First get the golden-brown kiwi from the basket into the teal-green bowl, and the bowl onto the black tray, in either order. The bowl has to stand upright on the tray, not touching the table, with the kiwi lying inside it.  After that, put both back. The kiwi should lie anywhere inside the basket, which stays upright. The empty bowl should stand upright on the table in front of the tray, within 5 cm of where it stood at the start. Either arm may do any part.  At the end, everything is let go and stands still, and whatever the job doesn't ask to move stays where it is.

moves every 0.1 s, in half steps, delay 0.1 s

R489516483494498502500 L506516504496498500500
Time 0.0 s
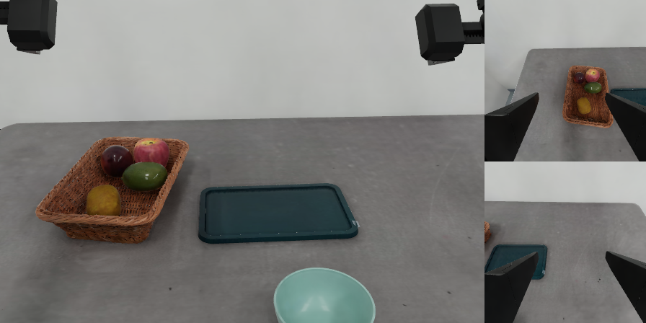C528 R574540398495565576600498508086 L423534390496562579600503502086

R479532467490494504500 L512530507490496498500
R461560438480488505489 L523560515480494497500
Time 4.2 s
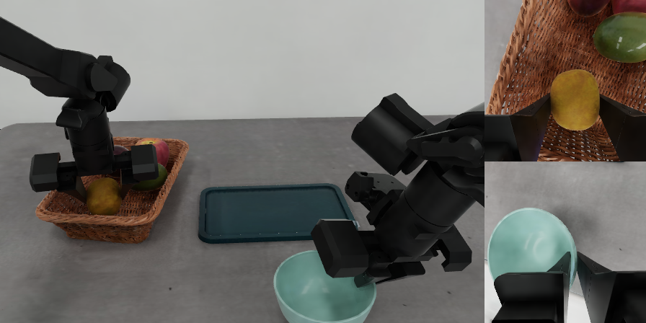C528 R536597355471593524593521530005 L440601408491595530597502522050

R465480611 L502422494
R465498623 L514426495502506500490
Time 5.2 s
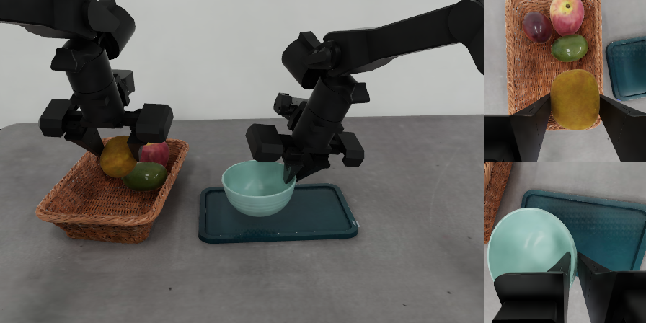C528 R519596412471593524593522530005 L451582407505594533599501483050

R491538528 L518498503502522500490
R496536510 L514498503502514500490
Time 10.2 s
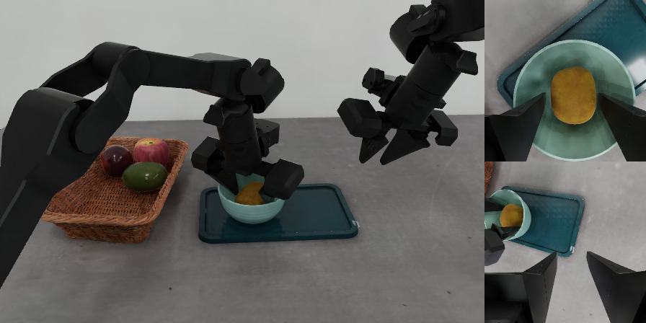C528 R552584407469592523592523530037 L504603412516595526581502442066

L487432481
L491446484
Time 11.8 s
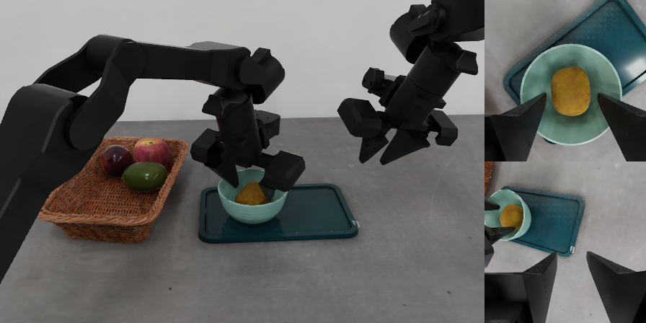C528 R552584407469592523592523530037 L504602411516595526581502442066

L504522506500500500470
L502508502500500500470
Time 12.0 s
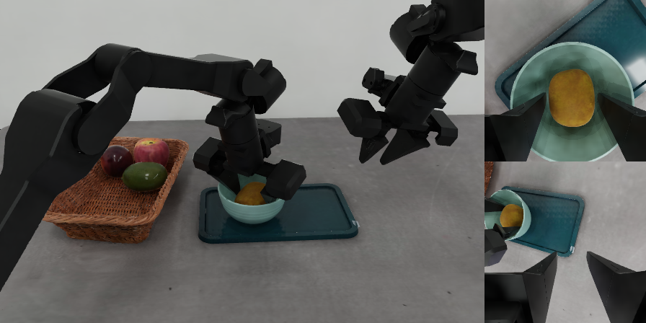C528 R552584407469592523592523530037 L505606412516595526581502442059

L500500500500500500484
L500502498500500500487
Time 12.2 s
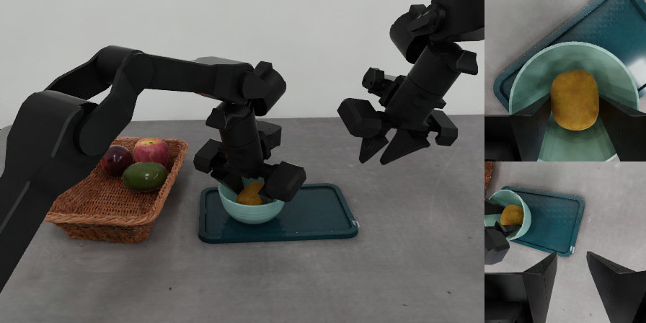C528 R552584407469592523592523530037 L505606413516595526581502442049

L500502498500500500487
L500500500500500500487
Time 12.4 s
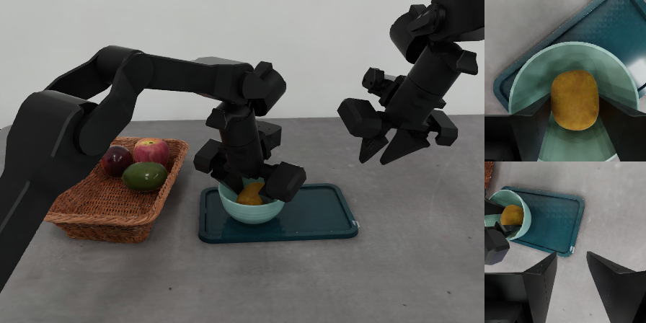C528 R552584407469592523592523530037 L505606413516595526581502442049

hold
hold
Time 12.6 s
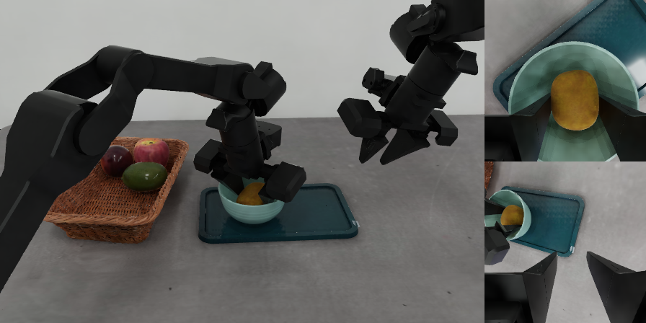C528 R552584407469592523592523530037 L505606413516595526581502442049

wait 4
L498478498
L496456496502500498490
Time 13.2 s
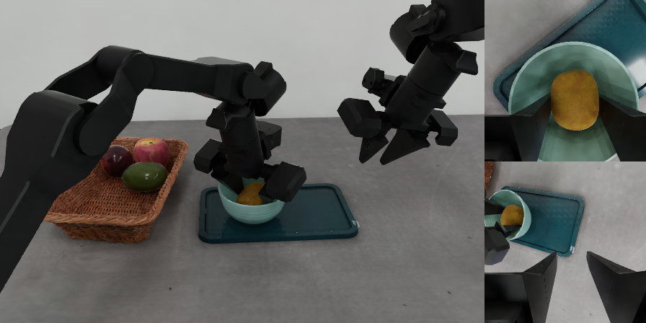C528 R552584407469592523592523530037 L505606412516595526581502442049

L494414494506500494490
L494384492510500492490
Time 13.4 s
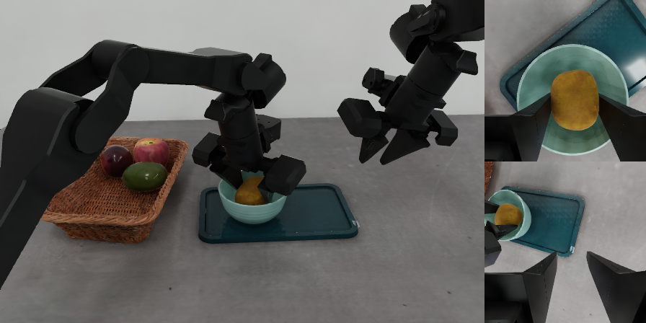C528 R552584407469592523592523530037 L505601412517595527581502442049

R488502503 L454396490508498494490
R476502505 L414420490504494498490
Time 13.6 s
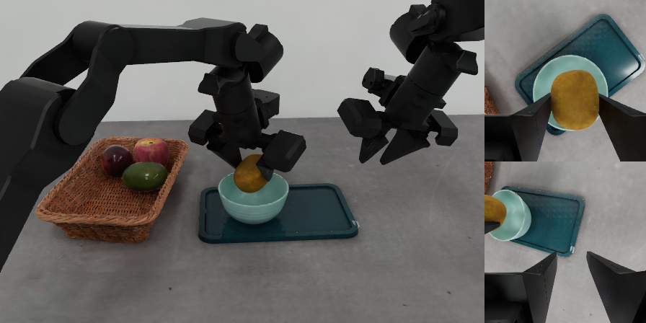C528 R552584407469592523592523530037 L503589411519593530581502442049

R456504510 L382464493500492500490
R441506513 L370490492498492502490
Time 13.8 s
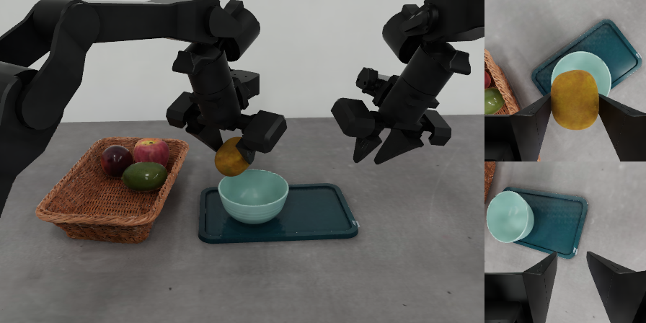C528 R549585407469592523592523531037 L493582410519593531583502444049

R427508517 L366504490496494502490
R421506519 L364502492496492502490
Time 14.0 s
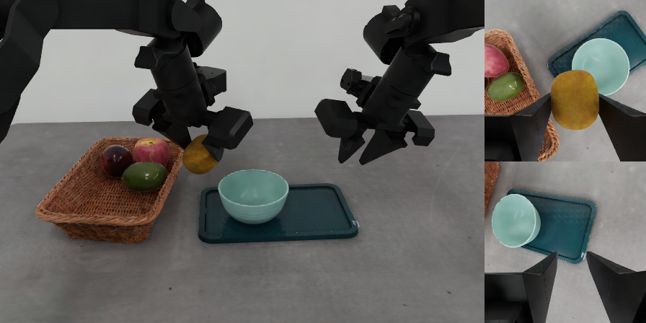C528 R542585408469592523592523531037 L480582409518594531584502446049

R425506517 L370500492496492502490
R433508515 L372498492496494502490
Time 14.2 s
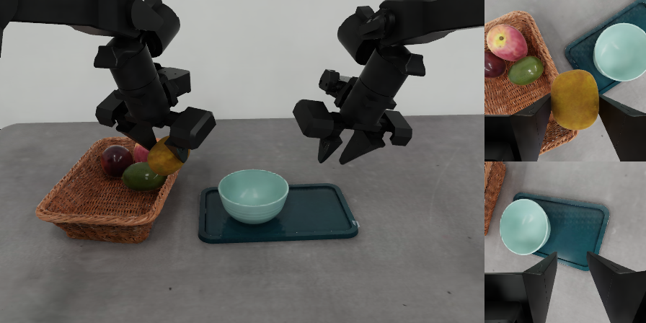C528 R532586410470592523592523531037 L463582409516594530586501450049

R447506514500500500505 L390500493496494502490
R455504512500500500505 L408500494
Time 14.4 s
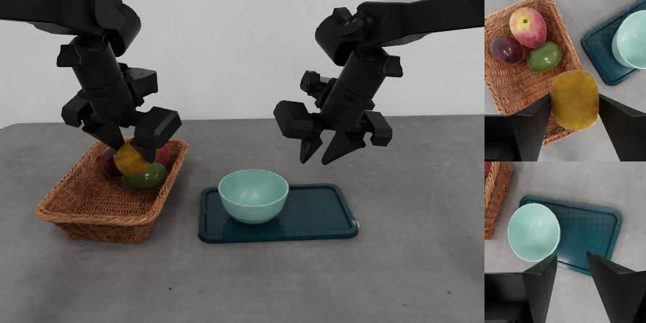C528 R528587411470593523592523531037 L454582408515595529587501451049

R470502509 L438500495500498500490
R480502505 L458500496500498500490
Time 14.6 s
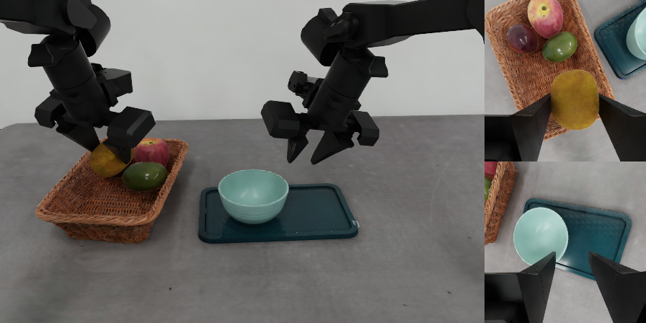C528 R524587412469592523592523531041 L446582407514595528588501452049

R490502504 L482498499
L494498500
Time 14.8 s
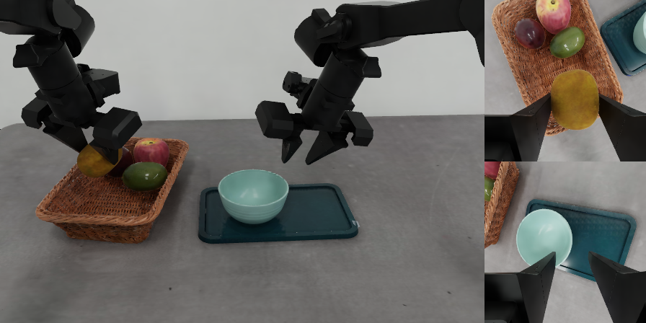C528 R522588413469592523592523531041 L442582407514595528588501453049

hold
hold
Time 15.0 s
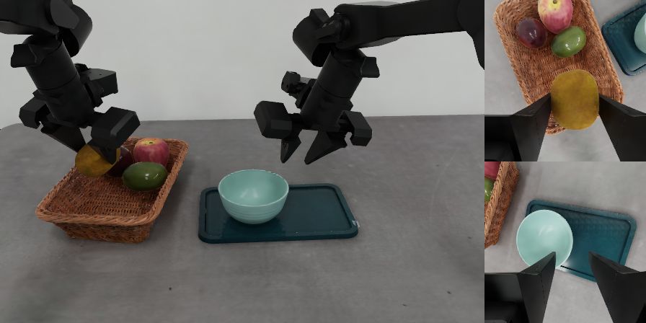C528 R522588413470593523592523531041 L442582407514595528588501453049

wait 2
R496516504 L502522502
R492532508 L502544506
R490548510 L502572506
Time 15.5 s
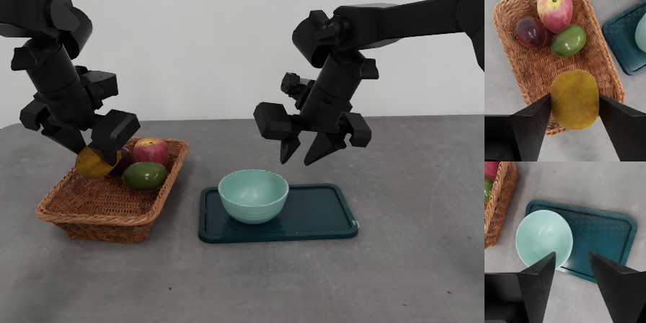C528 R522589413470592523592523531041 L442584407514595529588501453049

R487556511 L504586508
R485554513 L504578506
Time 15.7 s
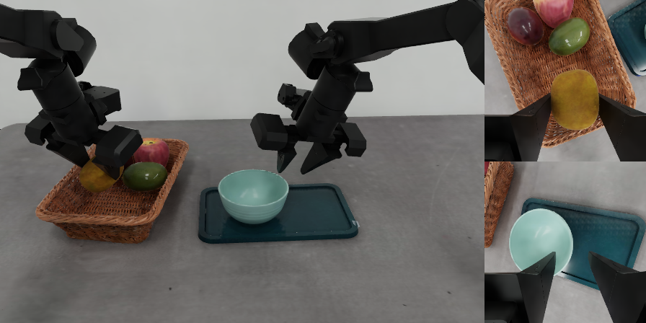C528 R520594414470593523592523531041 L442591408514595529588501452049

R485548513 L504562504
R490538510 L500544502
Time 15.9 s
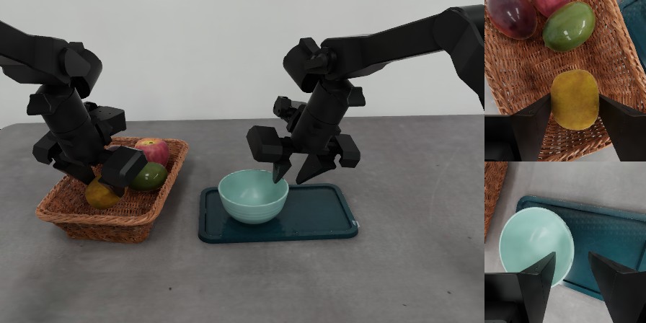C528 R519600415470593523592523531041 L443599408514595529588501452049

R492530508 L500538502
R496516504500500500460 L500522500498500500523
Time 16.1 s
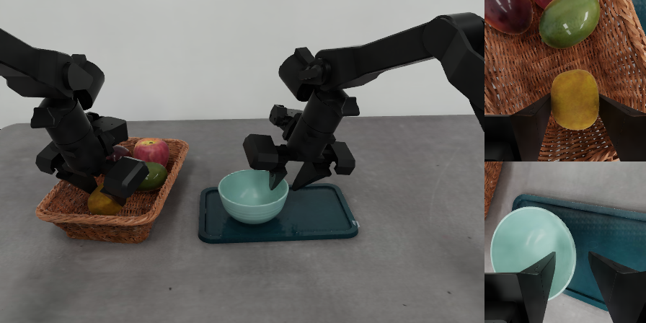C528 R518603416470593523592523531041 L443603408514595529588501452049

R498506502500500500460 L500510500498500500523
R500500500500500500473 L500500500500500500519
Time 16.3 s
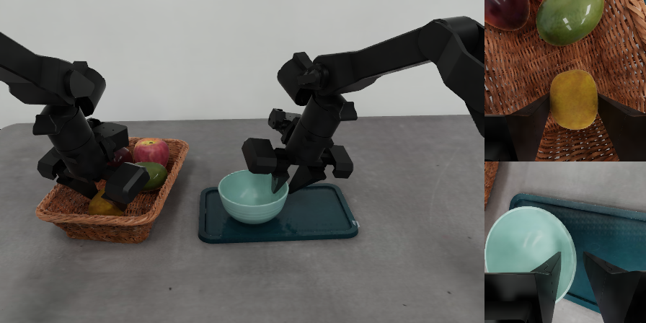C528 R517605417470593523592523531017 L443605408514595528588501452063

R502500500500500500495
hold
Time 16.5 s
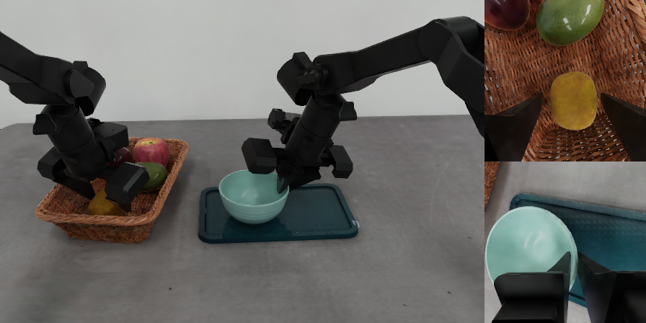C528 R517605417469593523592523531005 L443605409514595528588501452073

hold
hold
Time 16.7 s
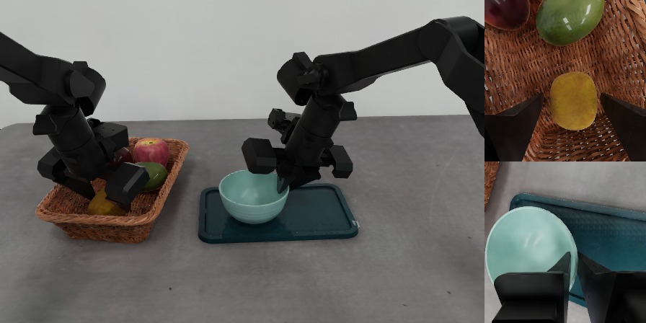C528 R517605417469592523592523531005 L443605409514595528588501452073

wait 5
R500480496 L496478492
R502460492 L493454486
R512452456 L485416471
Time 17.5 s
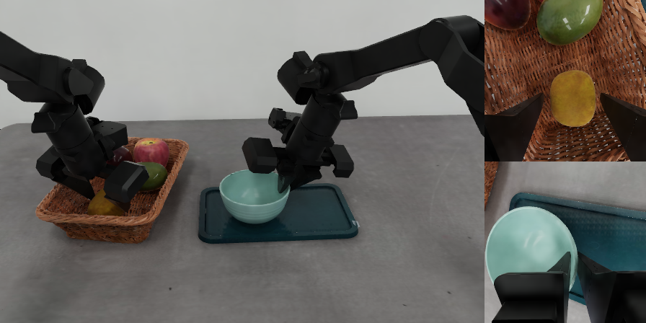C528 R518603416470593522592522531005 L443602408514595528588501452073

R521454423 L480392461
R529478393 L478394457
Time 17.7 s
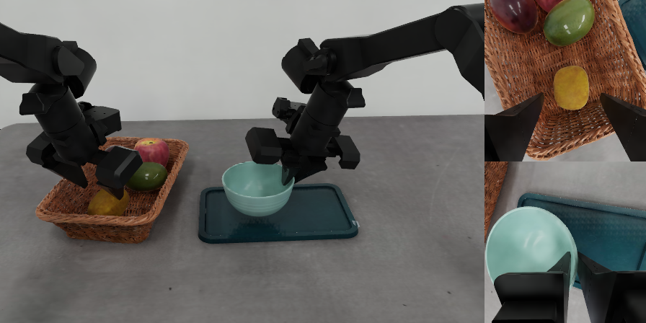C528 R520598411470593523592522531005 L441593405514595528588501452073

R531492383 L480412457
R535500375 L483442467
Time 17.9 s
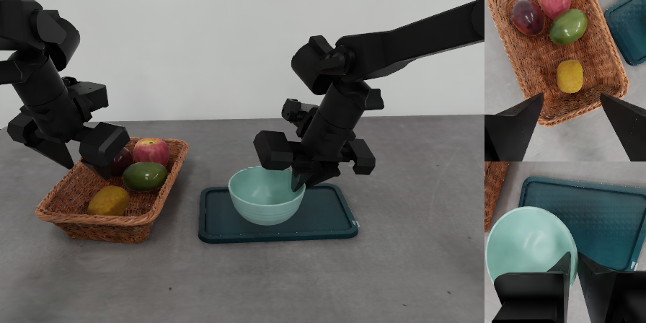C528 R523595400470593523592522531005 L439583400514595528588501452073

R535500375 L489460475
R533498375 L495480488
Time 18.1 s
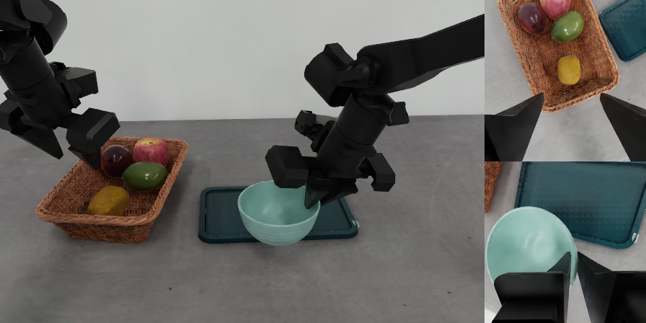C528 R526595388470593523592522531005 L437578397514595528588501452073

R533498377 L498492496
R533500383
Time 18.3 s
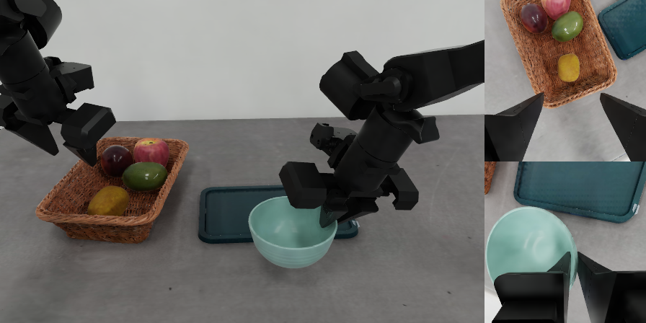C528 R530594375470593523592522531005 L437576396514595528588501453073

R531502389
R524520415
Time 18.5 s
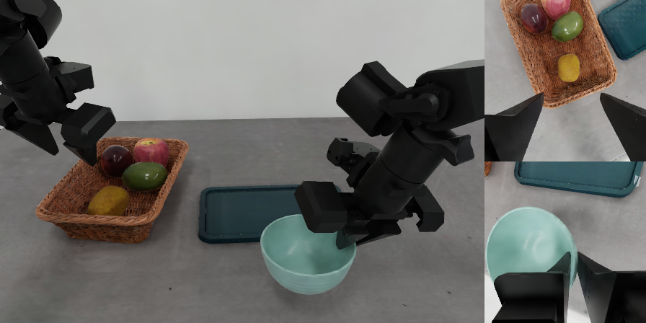C528 R533594363470592523592522531005 L437576396514595528588501452073

R517538437
R509548468
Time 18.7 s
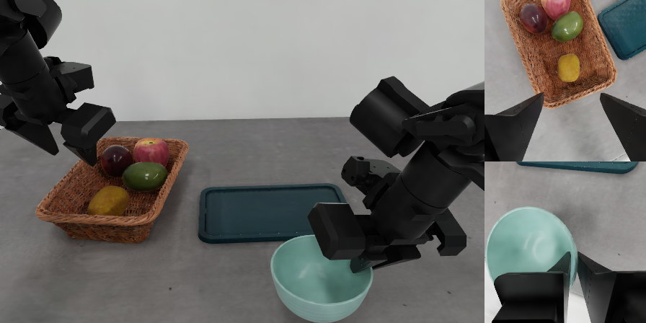C528 R536597355470592523592523531005 L437576396514595528588501452073

R503546486
R500536496
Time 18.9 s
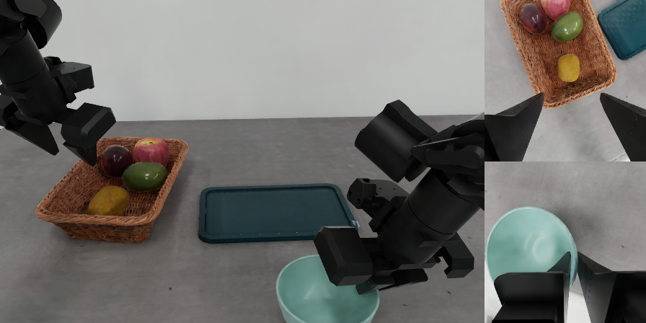C528 R537602352470592523592522531005 L437576396514595528588501452073

R500528500
R498514502
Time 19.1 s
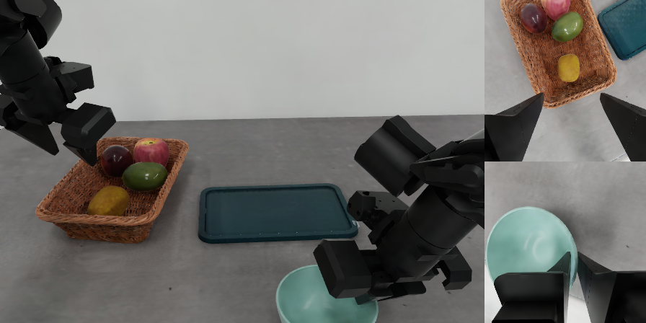C528 R537605352470592524592522531005 L437576396514595528588501452073

R498504500
hold
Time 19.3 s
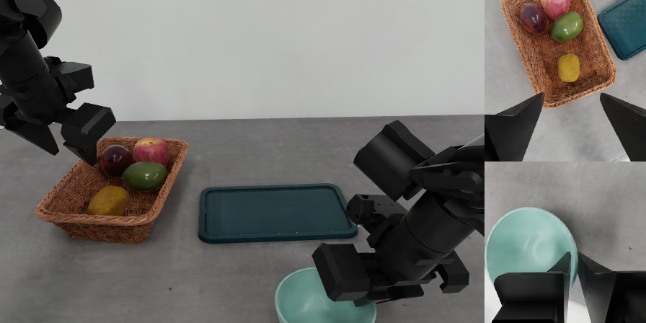C528 R536606352469592524592523531005 L437576396514595528588501452073

hold
R500500500500500500516
R502498498500500500516
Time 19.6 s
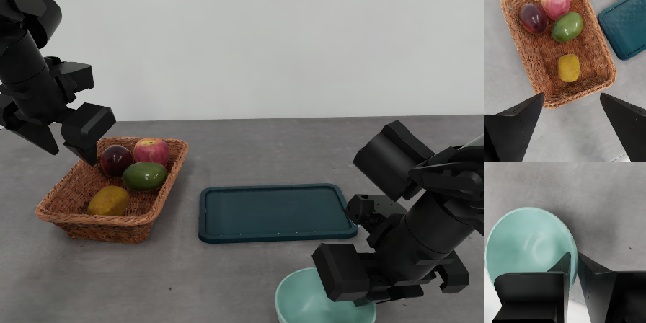C528 R536606352469592524592523531005 L437576396514595528588501452073

R502496498500500500532
R502494498500500500515
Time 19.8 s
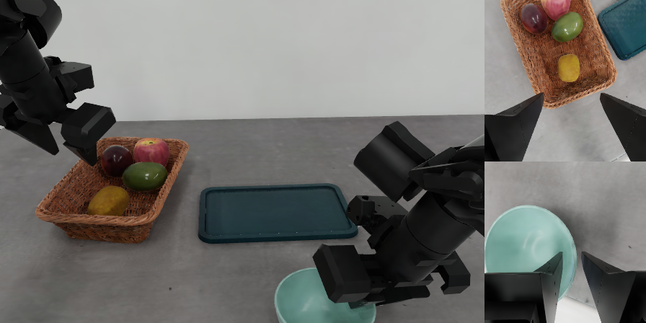C528 R537606352470592524592522531025 L437576396514595528588501452073

R506476494500500500510
R510458490
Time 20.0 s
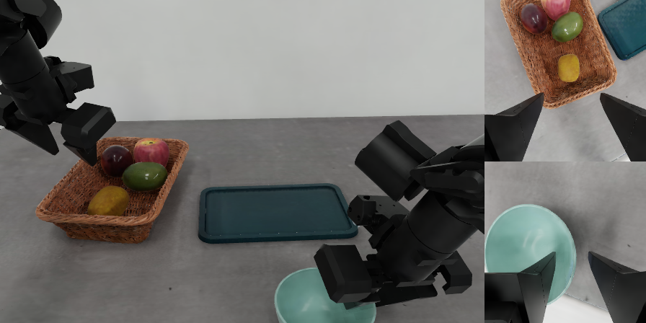C528 R537605351470592523592522531039 L437576396514595528588501452073

R521430483
R531410477
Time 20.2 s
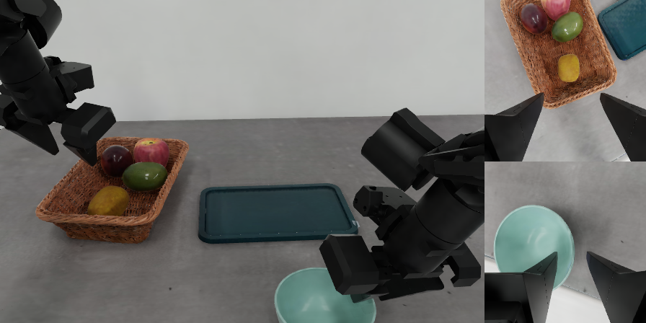C528 R539600350470592524593522531037 L437576396514595528588501452073

R535410482
R533424485
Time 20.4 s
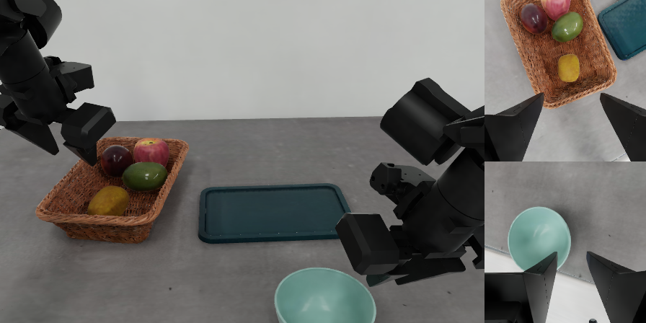C528 R542591348470593524593522530037 L437576396514595528588501452073

R524446493
R516462497
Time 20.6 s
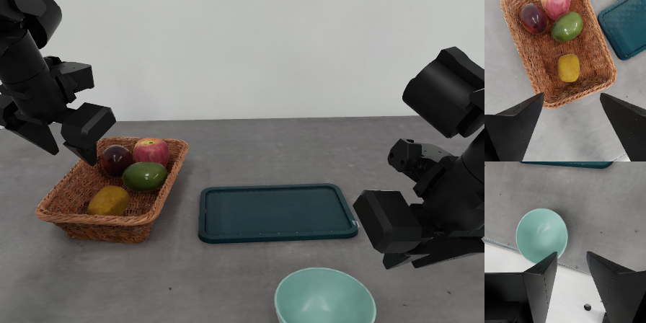C528 R545584347470592524593522530037 L437576396514595528588501452073

R506480500
R502492500
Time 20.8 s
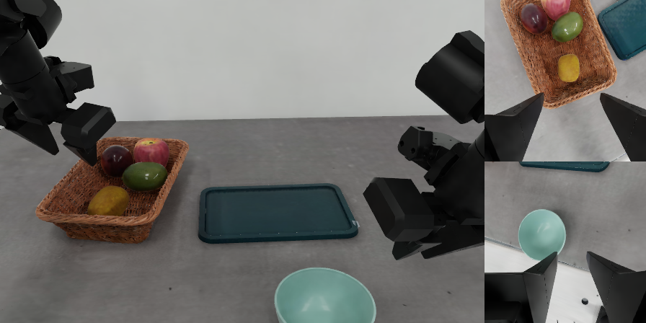C528 R547582347470592524593522530037 L437576396514595528588501452073

hold
hold
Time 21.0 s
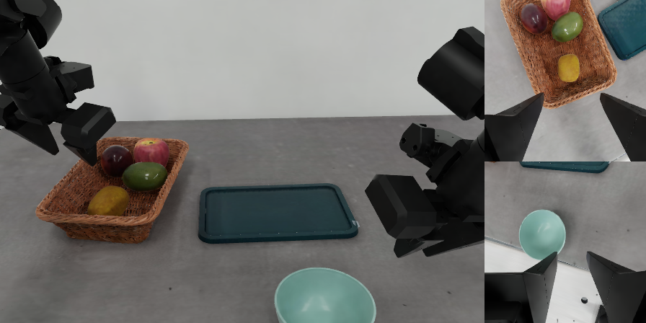C528 R547581347470592524593522531037 L437576396514595528588501452073

hold
hold
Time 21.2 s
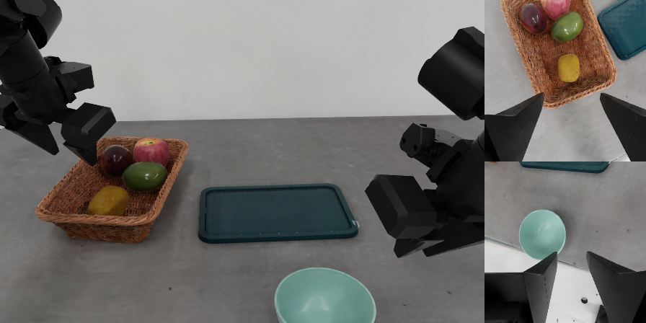C528 R547581347470592524593522531037 L437576396514595528588501452073

hold
hold
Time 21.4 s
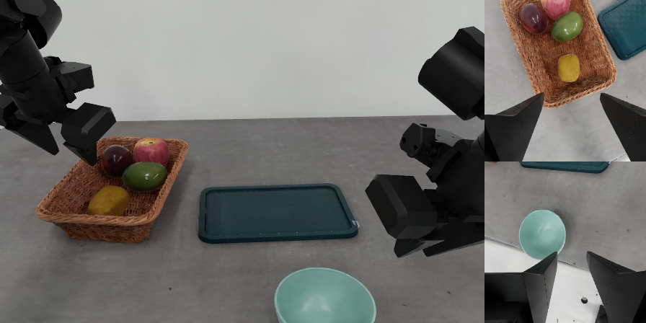C528 R547581347470592524593522531037 L437576396514595528588501452073

hold
hold
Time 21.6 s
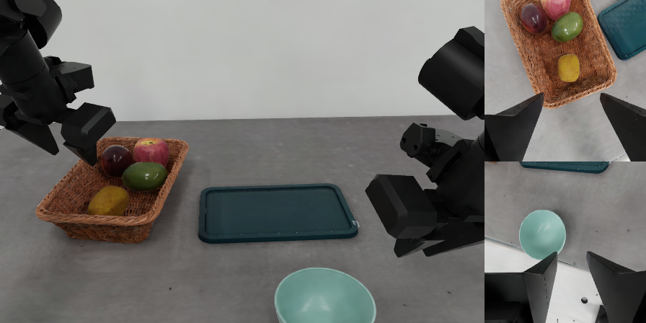C528 R547581347470592524593522531037 L437576396514595528588501452073

hold
hold
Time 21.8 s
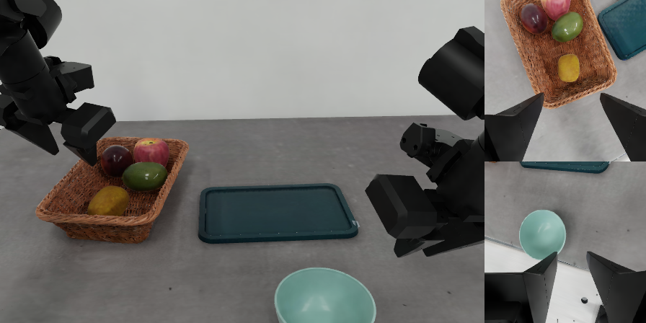C528 R547581347470592524593522531037 L437576396514595528588501452073

hold
hold
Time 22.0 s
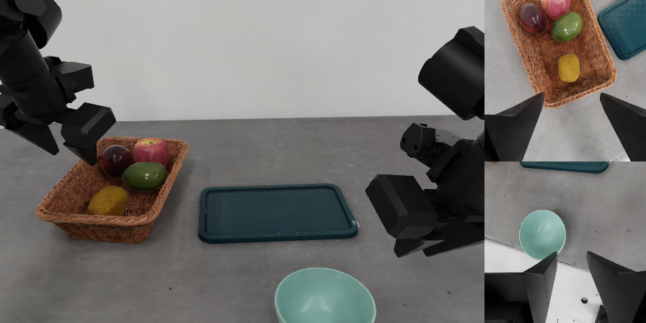C528 R547581347470592524593522531037 L437576396514595528588501452073

done
